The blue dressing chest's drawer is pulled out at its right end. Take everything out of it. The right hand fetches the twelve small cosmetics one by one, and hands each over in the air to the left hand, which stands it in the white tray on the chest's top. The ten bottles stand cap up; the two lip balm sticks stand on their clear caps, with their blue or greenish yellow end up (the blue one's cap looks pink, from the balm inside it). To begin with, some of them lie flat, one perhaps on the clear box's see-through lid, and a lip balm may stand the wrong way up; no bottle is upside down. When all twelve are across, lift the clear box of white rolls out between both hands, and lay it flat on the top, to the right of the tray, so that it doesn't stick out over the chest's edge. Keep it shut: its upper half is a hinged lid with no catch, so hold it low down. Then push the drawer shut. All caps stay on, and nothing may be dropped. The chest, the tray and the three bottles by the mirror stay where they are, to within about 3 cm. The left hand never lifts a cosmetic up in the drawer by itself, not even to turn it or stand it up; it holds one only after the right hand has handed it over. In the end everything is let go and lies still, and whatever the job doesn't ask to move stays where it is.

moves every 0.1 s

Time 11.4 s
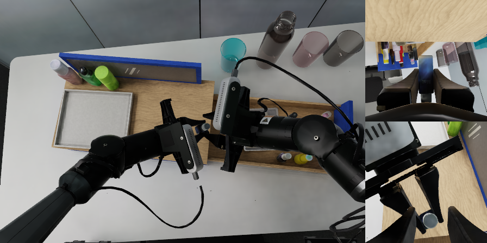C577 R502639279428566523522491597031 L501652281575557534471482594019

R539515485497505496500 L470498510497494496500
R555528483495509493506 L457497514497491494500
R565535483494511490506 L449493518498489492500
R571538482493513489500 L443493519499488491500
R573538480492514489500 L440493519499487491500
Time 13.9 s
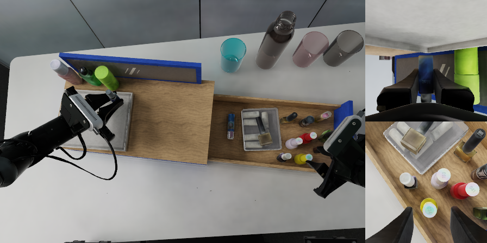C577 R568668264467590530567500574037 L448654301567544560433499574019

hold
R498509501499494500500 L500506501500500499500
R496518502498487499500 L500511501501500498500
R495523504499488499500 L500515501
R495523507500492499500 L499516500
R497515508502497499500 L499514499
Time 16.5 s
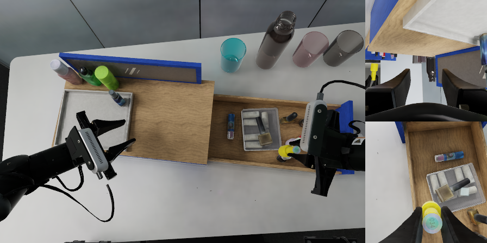C577 R545648267452587513521497598018 L460650278575551542453496588046

R421489525507485505500 L570504476505520514508
R418488531509493507500 L571497487509517513500
R416487534510497509500 L573490500512515511500
R422487532510501511500 L566490516512510507500
R429487529509503512500 L559495525509507504500
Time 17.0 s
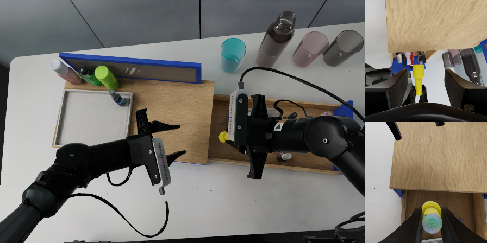C577 R512647275443581514509489599018 L489651275575559528480481596052

R448486520507502510500 L541503523505503502500
R464484512506501507500 L528505518503501502500
R481486507504501505500 L514503511
R491489506503501503500 L507499508
R496491506502501502500 L504497505
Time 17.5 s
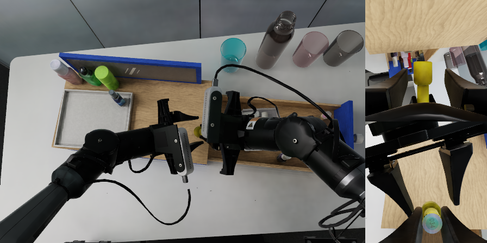C577 R500645277438576517510486599018 L498653279575561527483478596052

R497492506502501502500 L503496505
R497492506 L503496504
R498492506 L503496504
R498493505 L502496503
R499496503 L501497502
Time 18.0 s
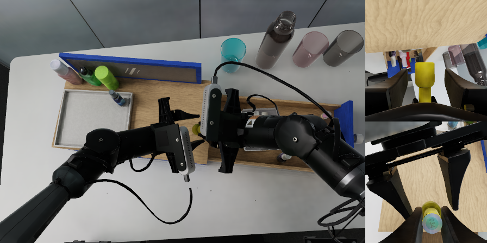C577 R499644278437575518510485598018 L498653280575561528483477596052

R500498502 L501498502
L501499501
hold
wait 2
L502502499500500499500
L504503499
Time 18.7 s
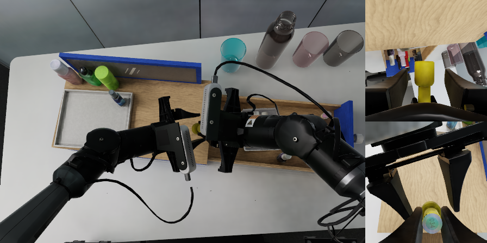C577 R499644278437575518511485598018 L499652281575560529482477596052

L504504499500500499487
L502505498500501499487
L501504498500501500475
L500504498500501500481
L500503497500501500490
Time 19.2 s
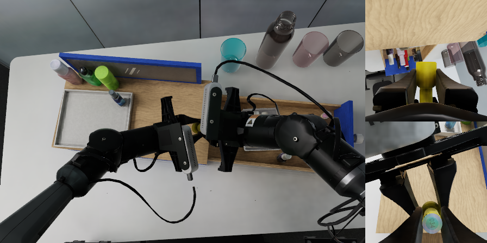C577 R499643279436575519511485598018 L500652281576559529481477595025

L499503498
R500500498500500500518 L499503498
R500500498500500500518 L499503498
R504499497500500499511 L493501499499499500506
R507497496 L487497501499497499500
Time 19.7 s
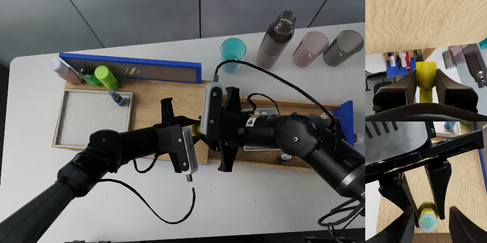C577 R499643279436574520512484598034 L499654280575560529482477596025

R519502494 L472491503499494497500
R529508491499499497500 L458484506499490496500
R544519495497499495500 L443481508499486494500
R552524499497499493500 L433481508498484493500
R557528508496500491500 L427484507498483492500
